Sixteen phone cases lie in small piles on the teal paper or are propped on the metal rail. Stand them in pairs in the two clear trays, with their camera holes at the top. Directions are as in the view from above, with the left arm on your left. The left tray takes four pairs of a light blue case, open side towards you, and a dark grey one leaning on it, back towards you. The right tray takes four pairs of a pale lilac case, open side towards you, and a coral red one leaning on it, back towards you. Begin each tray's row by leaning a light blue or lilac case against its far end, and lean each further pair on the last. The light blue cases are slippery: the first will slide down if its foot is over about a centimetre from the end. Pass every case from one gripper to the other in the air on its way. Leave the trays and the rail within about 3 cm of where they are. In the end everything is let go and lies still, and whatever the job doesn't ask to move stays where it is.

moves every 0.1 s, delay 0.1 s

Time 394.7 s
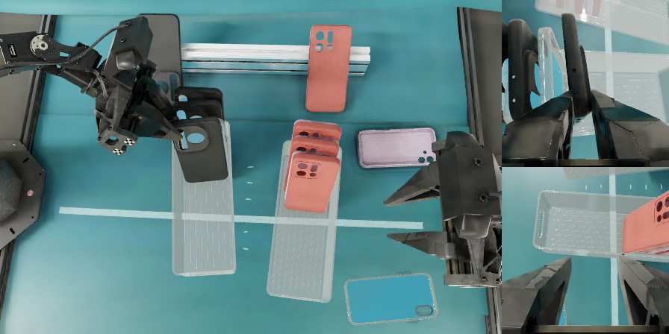C575 R541633264434575500503502600034 L468657305572565477498469405010

R498509504503501498500 L501512491
R498509503503501497500 L500500500500500500490
R498511503503501497500 L500500500
R499510504502501497500
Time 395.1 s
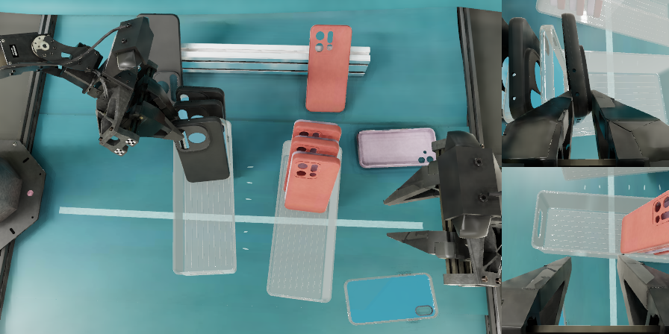C575 R541633264434575501503501600034 L468657305573565478498470405010

R498508504502501498500 L501501498
R498509504503501498500 L501501498
R498509504503501498500 L501501498
R498509504503501498500 L501501498
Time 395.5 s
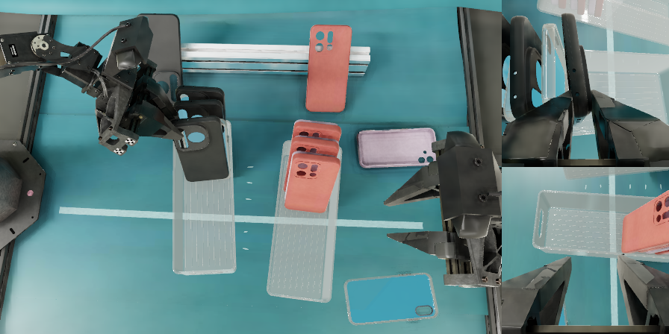C575 R541633264434575501503502600034 L468657305573565478498470405010

R498509504503501498500 L501501498
R498509504503501498500
R502516508503501495495 L501501498
R505522512503500492495
R511532521503500488500
